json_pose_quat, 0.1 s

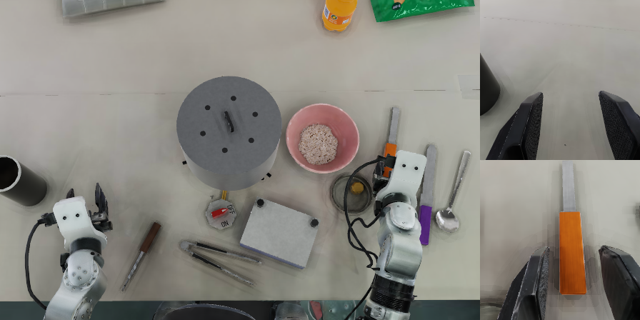R 381 -269 24, 81 -10 -58, -11 -99 0, 37. L 270 274 58, 88 28 -37, 31 -95 1, 40. Camera 93 -16 923, 29 3 -96, 10 -99 0
{"right": {"position": [0.381, -0.269, 0.024], "rotation": [0.028, 0.887, -0.050, 0.458], "gripper": 0.037}, "left": {"position": [0.270, 0.274, 0.058], "rotation": [0.084, -0.818, -0.131, -0.554], "gripper": 0.040}}

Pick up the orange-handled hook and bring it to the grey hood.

{"right": {"position": [0.384, -0.269, 0.016], "rotation": [0.027, 0.887, -0.049, 0.458], "gripper": 0.036}, "left": {"rotation": [0.085, -0.818, -0.131, -0.554]}}
